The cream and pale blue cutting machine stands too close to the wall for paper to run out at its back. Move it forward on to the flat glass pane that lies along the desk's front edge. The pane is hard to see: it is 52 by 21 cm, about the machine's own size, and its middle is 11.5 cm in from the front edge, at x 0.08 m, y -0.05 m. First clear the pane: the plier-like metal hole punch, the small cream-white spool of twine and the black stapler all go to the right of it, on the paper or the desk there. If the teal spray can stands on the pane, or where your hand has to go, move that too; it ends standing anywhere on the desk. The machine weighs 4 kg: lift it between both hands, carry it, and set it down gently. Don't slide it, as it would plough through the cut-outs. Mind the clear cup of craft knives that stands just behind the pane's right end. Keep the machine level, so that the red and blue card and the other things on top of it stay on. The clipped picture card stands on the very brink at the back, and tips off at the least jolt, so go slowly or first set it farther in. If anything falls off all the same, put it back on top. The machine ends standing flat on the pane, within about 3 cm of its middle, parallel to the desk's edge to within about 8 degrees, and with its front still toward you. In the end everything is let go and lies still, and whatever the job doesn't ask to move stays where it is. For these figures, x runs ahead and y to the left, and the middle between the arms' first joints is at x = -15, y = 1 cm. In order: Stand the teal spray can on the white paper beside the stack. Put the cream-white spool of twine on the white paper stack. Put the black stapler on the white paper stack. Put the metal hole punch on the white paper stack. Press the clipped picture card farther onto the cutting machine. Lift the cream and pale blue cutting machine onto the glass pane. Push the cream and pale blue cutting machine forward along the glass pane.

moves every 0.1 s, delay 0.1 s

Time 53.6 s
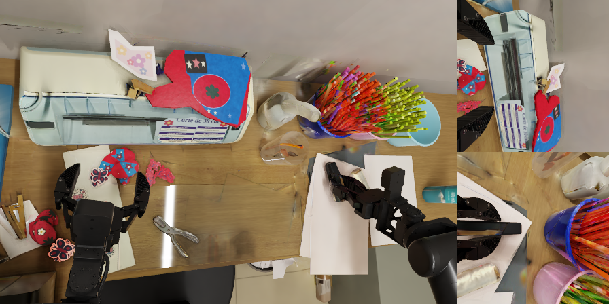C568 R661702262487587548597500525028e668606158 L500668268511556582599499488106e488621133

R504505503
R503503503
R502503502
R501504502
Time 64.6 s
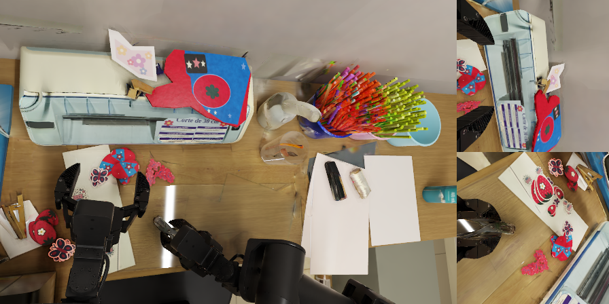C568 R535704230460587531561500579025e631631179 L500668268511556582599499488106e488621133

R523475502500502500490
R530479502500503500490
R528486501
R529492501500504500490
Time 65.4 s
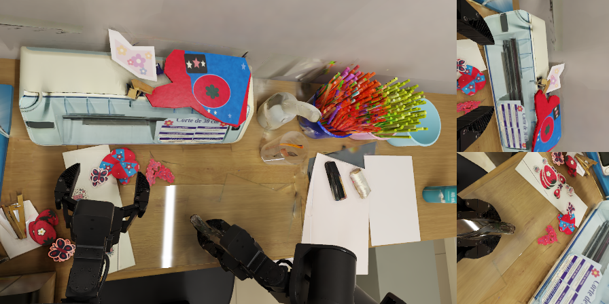C568 R557693231463587534569500573025e646625170 L500668268511556582599499488106e488621133

R540502501500507499490
R524501499500504500490
R524501499500504500490
R530500499500506500490
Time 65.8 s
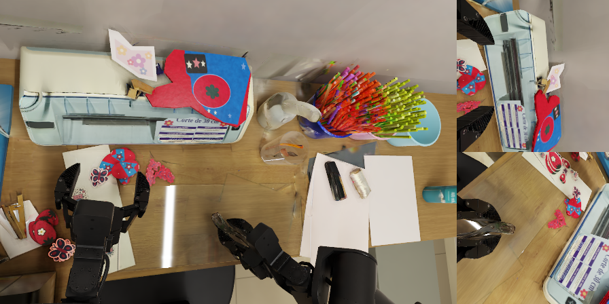C568 R569693231466586537574500567025e656619166 L500668268511556582599499488106e488621133

R539501499500507499490
R524500499500504500490
R524501499499504500490
R530500499499506501490
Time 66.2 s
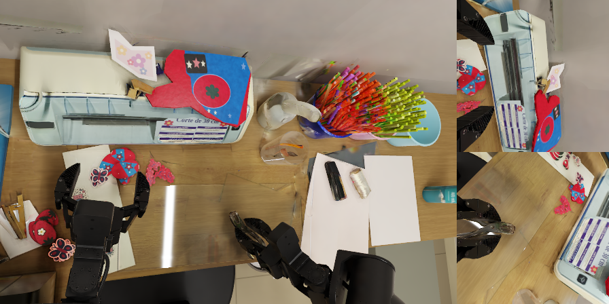C568 R581693231470586540579500561025e663612161 L500668268511556582599499488106e488621133

R539501500500507499490
R524501499500504499490e508487488
R523501499500504500490e507487488
R530500499500506501490
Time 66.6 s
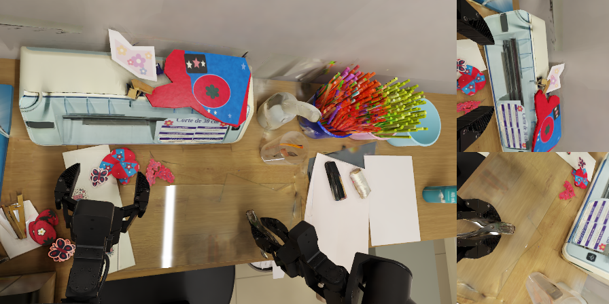C568 R592694232473586542584500555025e668605157 L500668268511556582599499488106e488621133

R539502498499507500490
R526503498499504499490
R526502499500504499490
R531501500500506500490
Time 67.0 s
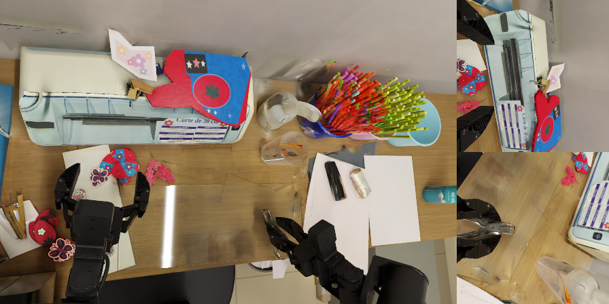C568 R603694232475586544587500549024e672598153 L500668268511556582599499488106e488621133

R540503498499507499490
R526502498499504499490
R526502498499504499490
R531501499500506500490e501487488
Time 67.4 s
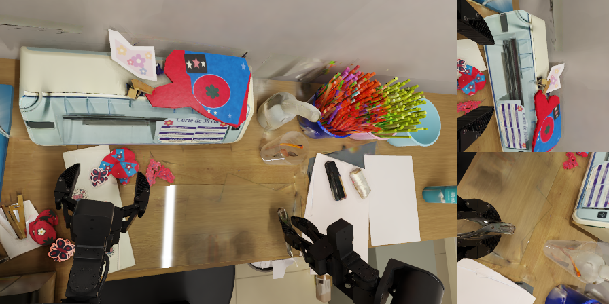C568 R615694232479587545591500542024e675592150 L500668268511556582599499488106e488621133

R541502499500507500490e501485485
R526502499500505500490
R526502499500505499490
R531501500500506500490
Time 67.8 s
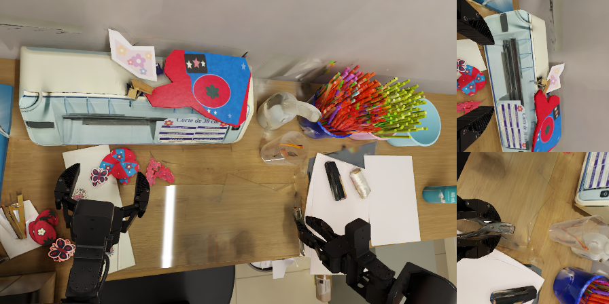C568 R626694232482586547594500535024e676587146 L500668268511556582599499488106e488621133

R540502499499507500490
R526501499499505500490
R526504499500505499490
R531506499500505500490
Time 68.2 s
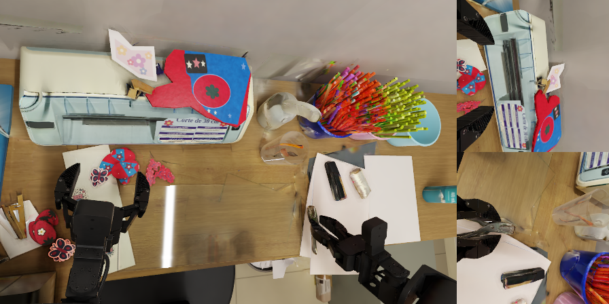C568 R638694233486586548596500528024e676584144 L500668268511556582599499488106e488621133

R536508498500505499490
R531510500500504499490
R524513499
R520512500500502500490
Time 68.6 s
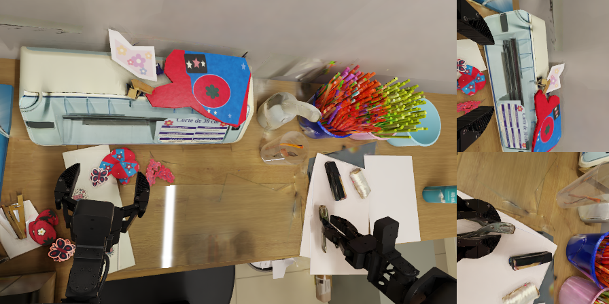C568 R649698233489587549597500523024e676583142 L500668268511556582599499488106e488621133

R515510500
R511509500
R507509500
R505508500
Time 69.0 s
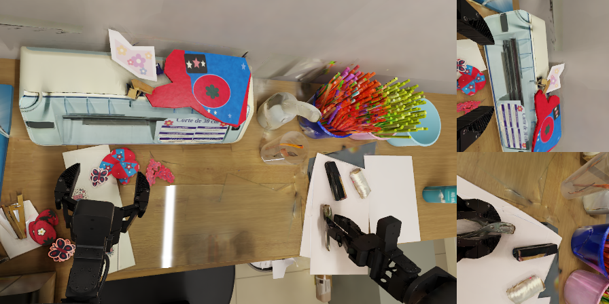C568 R655702233489587549598500522024e675585143 L500668268511556582599499488106e488621133

R504506501
R505506501
R504505500
R502505500
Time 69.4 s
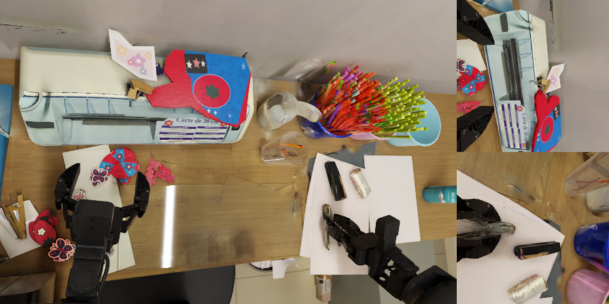C568 R656704233489587549598500522024e675586144 L500668268511556582599499488106e488621133

R501506500
R500504500500501501522
R500502500500501500522
R500501500500500500519
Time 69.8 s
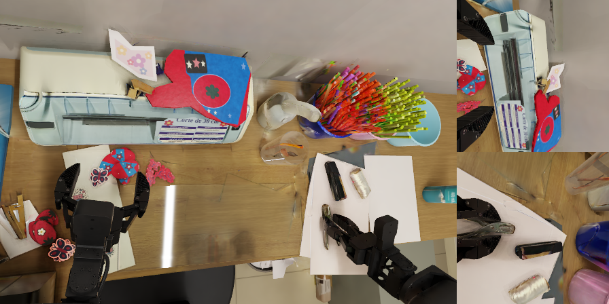C568 R657706233489586549598500522032e675587144 L500668268511556582599499488106e488621133

R501500500500500500508
hold
hold
hold
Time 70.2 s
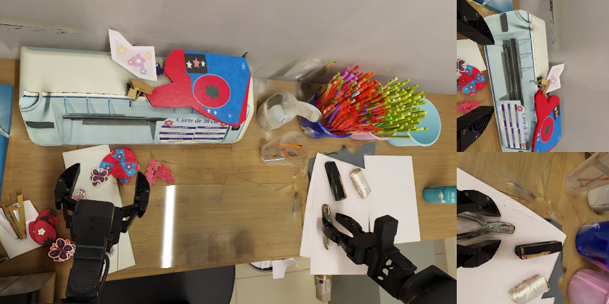C568 R657706233489586549598500522045e675587144 L500668268511556582599499488106e488621134

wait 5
R499496502 L501497504499498500500
R498492504 L503495508499496500500
R492482510500499499500 L508486519499492499500e505514524
R488475514500497499500 L510482526497489499500e511519537
R477471520500493498490 L514473535497488500500
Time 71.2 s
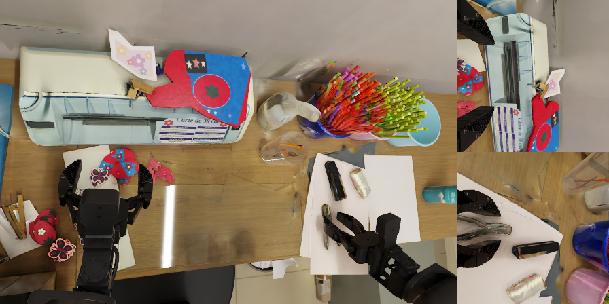C568 R655702235489587548598500522045e676586145 L500667271503560580600498497106e491625140

R469473521500490496490 L516470540497485499500
R464477521500488496479 L516471538498486498500
R464483518500488496483 L515477532498489499500
R465486517500488495488 L509482528497490500500
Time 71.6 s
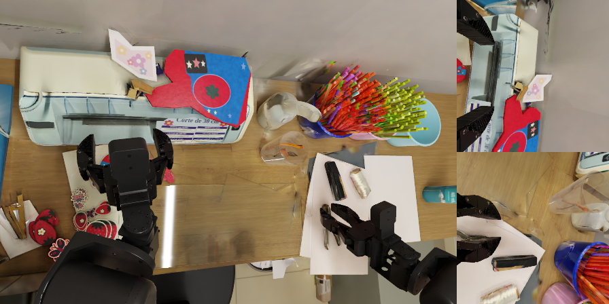C568 R644693241488588546594495534030e679584152 L505657285488564575598498518106e501632162

R465487517500488495484 L510485529498490500500
R465486517500488496487 L510487531498490500500
R466486517500488496491 L513490529497491499500e497495546
R470486517501487495493 L513494533497492499500
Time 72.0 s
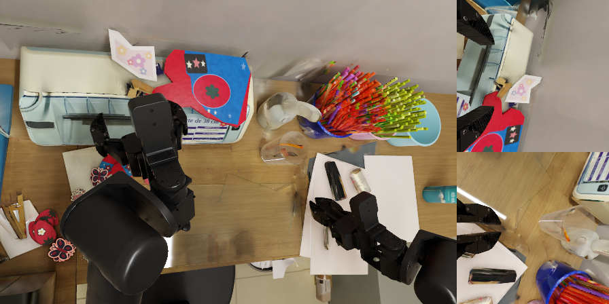C568 R630688246487590542587490548012e681587163 L509652295477568570594499533106e501632181

R472486516501486495500 L511499536498492501500
R478488513500489496500 L512501530498493500500
R481487512500487495496 L511505528498495500500e498490531
R481486511500484494500 L509508530499496500500
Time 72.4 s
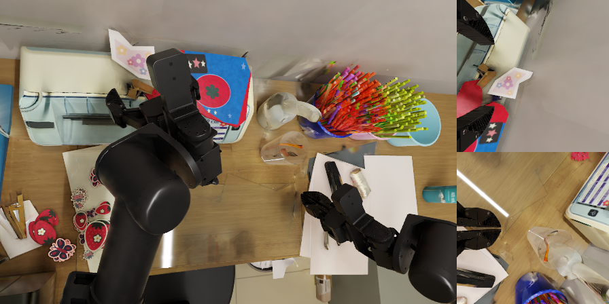C568 R621684250486591539577485562001e680592174 L512652308469570564590499544106e502629196

R483485512500482493500 L504507523
R485485511500482493500 L503505514
R486485511500482493500 L501503506e484495510
R486485510500482493500 L501501502e480496509
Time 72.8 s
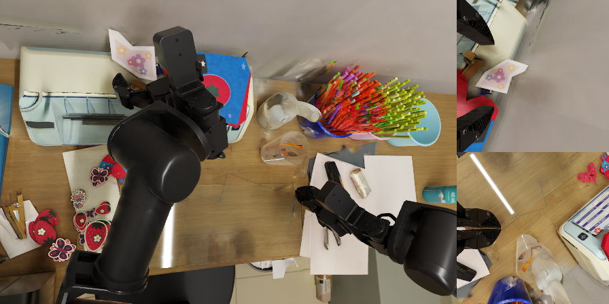C568 R615680253486593534558480579000e679594185 L514655316468571563589499546106e501626204

R486485510500482493500 L498500501
R486486509500482493500
R487486509500483492500
R487487508500483492500 Le487496506
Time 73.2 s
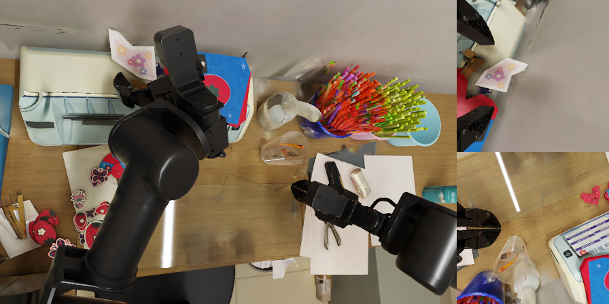C568 R609675256487595529534476591000e677592198 L514655316468570563589500546106e496625205

R490491506500489496500e497487524 Le484495507
R493492505500490496500e498485521
R495491507500489495500
R493491507500489496500
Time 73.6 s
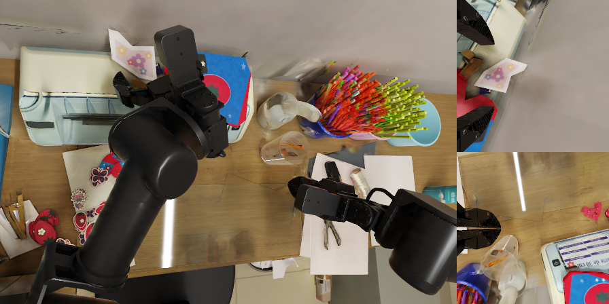C568 R605671258489596526516476596000e675588208 L514654316467570563589500546106e493624206

R495494504500494498500 Le488496505
R496496503501495498500 Le486495506
R495496503500494497500
R494495503500493497500
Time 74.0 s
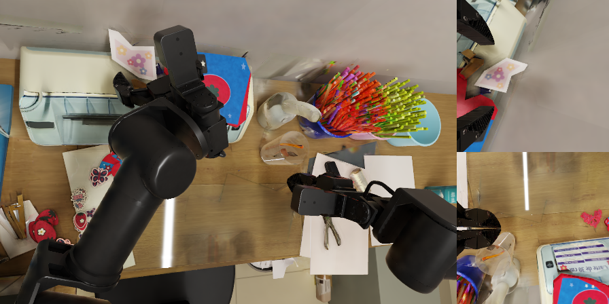C568 R603669259490596525506476597000e674584213 L514655316467570563589500546106e491624207

R495494504500494497500
R498497502500496499500
R498497503501497499500 Le490496505
R499497502500496498500 Le489495505
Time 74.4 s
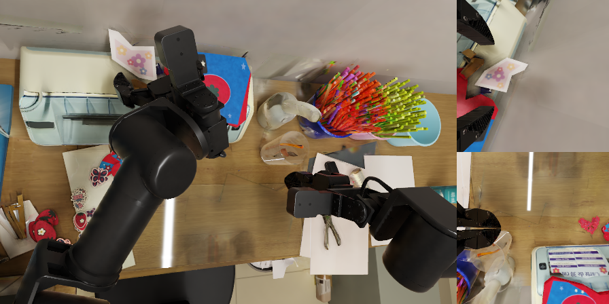C568 R601668260491597524498476597000e672581217 L514655316468570563589500546106e490623208

R499497502500497498500e498491508
R499498502
R500499503
R501500502
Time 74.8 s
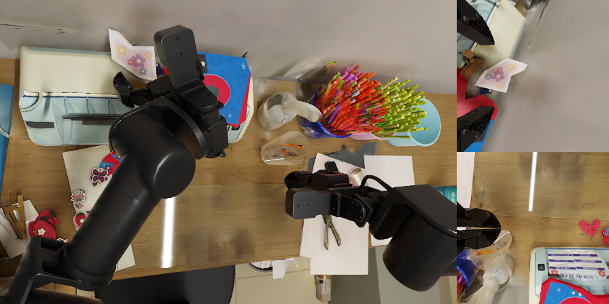C568 R601667260492597523495476597000e672579220 L514655316467570563589500546106e488622208

hold
hold
hold
hold
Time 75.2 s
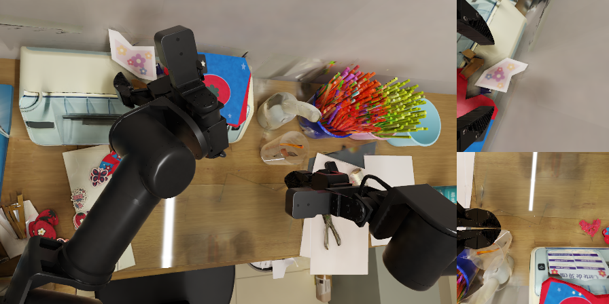C568 R601667260492597523495476597000e671579220 L514655316467570563589500546106e487622209

hold
L498503503
L497507506
L494514513
L492519518500501500500
L490520518
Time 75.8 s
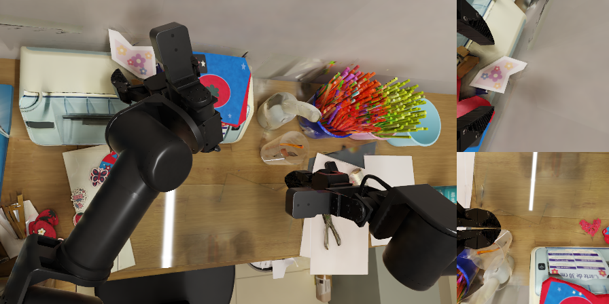C568 R601667260492597524495476597000e671579220 L512659320468570563589500546106e487621210

L490517516e494492511
L495510510e493493509
L496507507
L497508508
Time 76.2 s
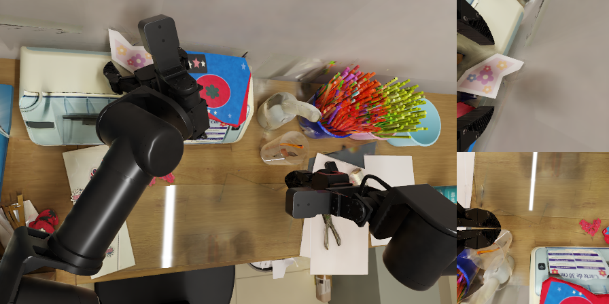C568 R601667260492597524495476597000e672579220 L509665325468571563589500545106e485619213

L493507504
L493504501
L493502497
L493501496e488499497
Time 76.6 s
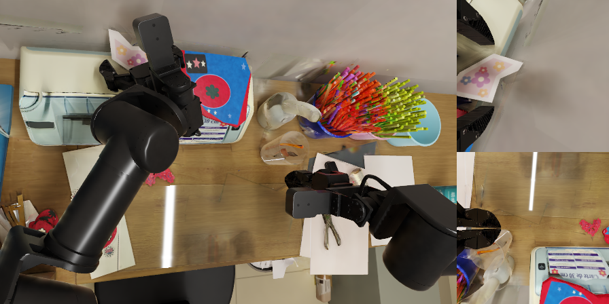C568 R601667260492597524495476597000e672579220 L507667326468570563589500545106e484618214

L495500496e489498499
L495499497
L496498497
L496500496
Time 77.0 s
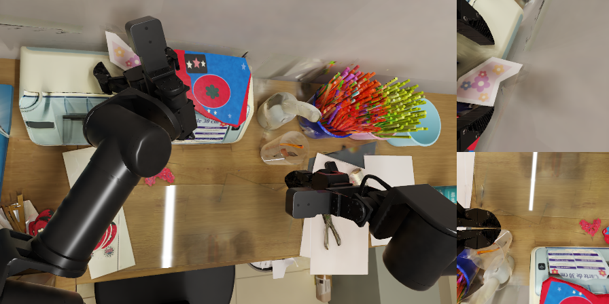C568 R601667260492597524495476597000e672579220 L504667325468570563589500545106e481618213

L497500497
L497500498
L498500499
hold
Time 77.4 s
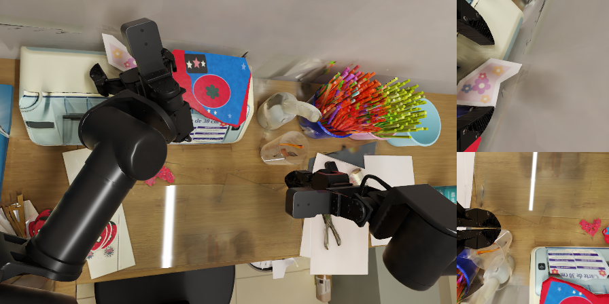C568 R601667260492597524495476597000e672579220 L503667324468570563589500545106e479618212

hold
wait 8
L502496497
L503492494
L505485488500502500500
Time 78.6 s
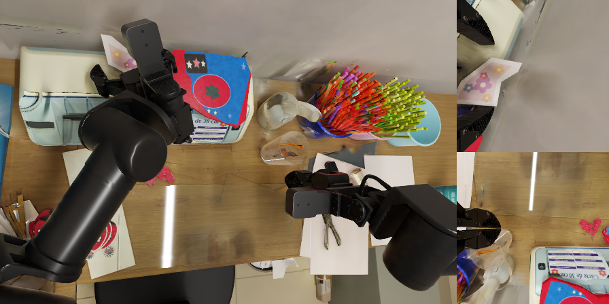C568 R601667260492597524495476597000e672579220 L503666323468570563589500545106e479618211

L506480484499503500500
L504478485500507500494
L500479488500510500494
L492484491500514500487
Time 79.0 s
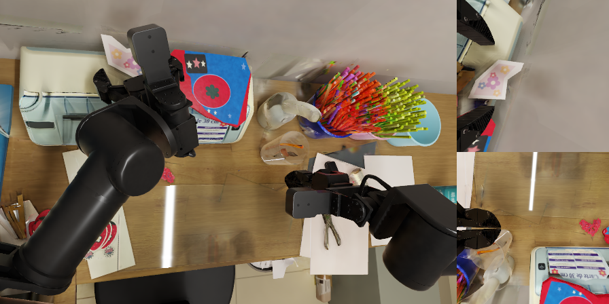C568 R601667260492597524495476597000e672579220 L506659317473571565593500538104e474618208

L490487495500518500489
L485490496500518501484
L486489497500518500488e468483493
L486489497500519500484
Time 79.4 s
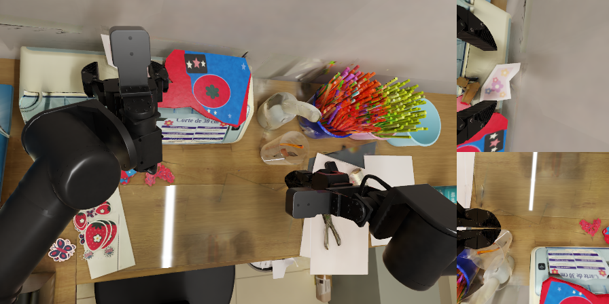C568 R601667260492597524495476597000e672579220 L503654314492572569599499513088e461612205

L485489497500518500489
L485489497500518501485
L485489498500518501489
L485489498500518501485
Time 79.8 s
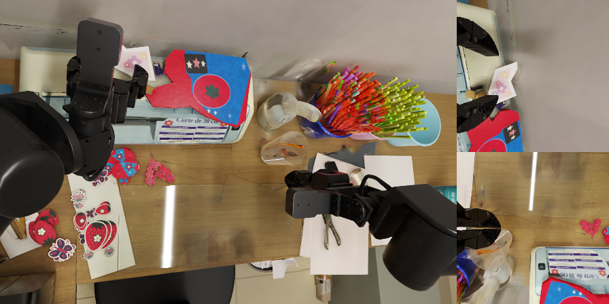C568 R601667260492597524495476597000e672579220 L499650313512572568599498485072e449603202

L485490497500518501489
L485491497500519501484
L485491497500519501489
L484491498500518501484
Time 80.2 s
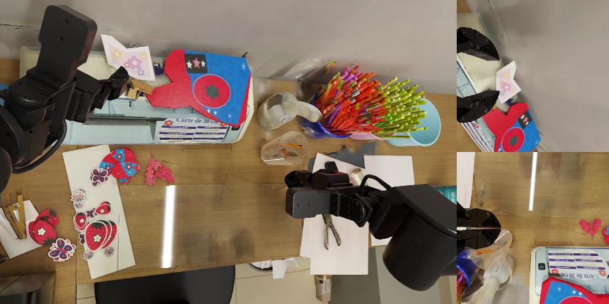C568 R601667260492597524495476597000e672579220 L495647311532572562590497457055e440593201

L485491498500518500489
L485492497500518500484
L485493497500518501489
L485492497500518501485
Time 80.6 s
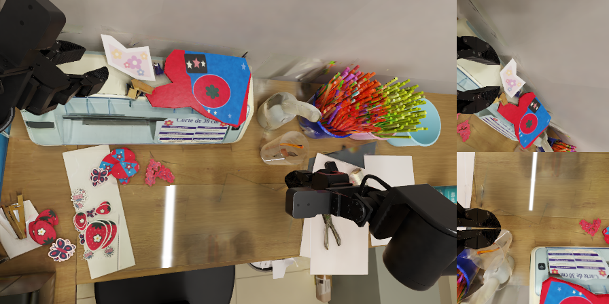C568 R601667260492597524495476597000e672579220 L491643309548572550574497433039e436585200

L485492498500518500489
L484492498500517500484
L484492498500517501489
L485492498500518500485
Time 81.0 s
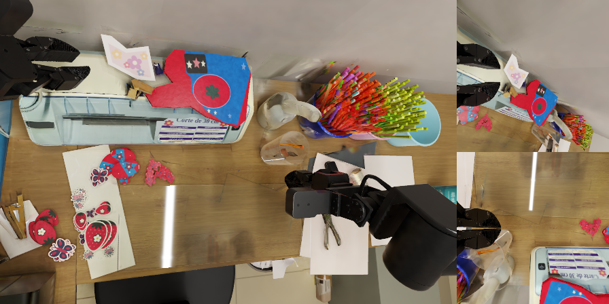C568 R601667260492597524495476597000e672579220 L486639306560572535553496415022e435581202

L487492499500518500490
L487494499500516500491
L489493500500514500495
L492496501500509500492
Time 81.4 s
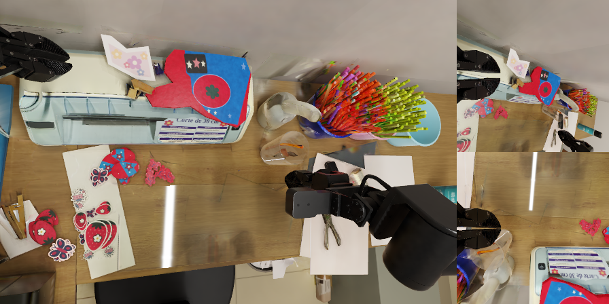C568 R601667260492597524495476597000e672579220 L481636304567572517529496405007e438580207

L495497502500505500495
L497499501
hold
hold
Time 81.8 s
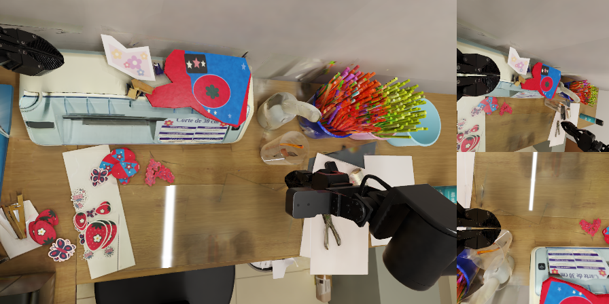C568 R601667260492597524495476597000e672579220 L479635304568572512523495403000e440580211

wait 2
L501501500500501501500e501501501
L501503501502502502500e502503501
L503504504504503503500e503506501
L503508505505504505500e505510502
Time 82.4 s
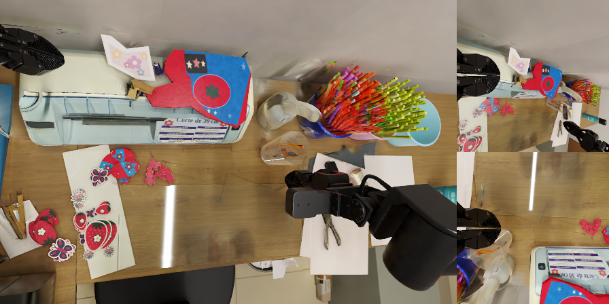C568 R601667260492597524495476597000e672579220 L479636305567573512521497402000e440581211

L506510506506505507500e507513502
L505513506507505508500e508515501
L504514507508506508500e509518501
L501515508508505509500e511520500
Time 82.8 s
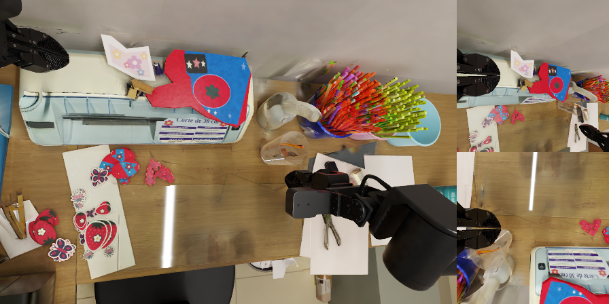C568 R601667260492597524495476597000e672579220 L480641308559579515514509401000e443587212

L498516508508504510500e512522498
L494516508508503511500e512523496
L490518507508502511500e512524494
L486519505508501511500e512524492
